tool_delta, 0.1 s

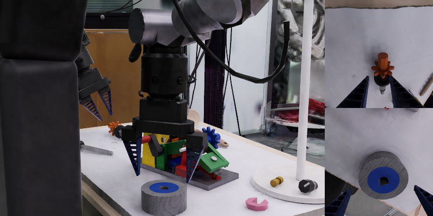R 1 317 875, 0 100 0, 93 0 -37, 103. L -176 321 1412, 42 91 3, 80 -38 47, 35. Camera 385, 0 21 98, 100 0 0

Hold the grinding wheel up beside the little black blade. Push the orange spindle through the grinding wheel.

R500500500500500500500 L502504500499500500501
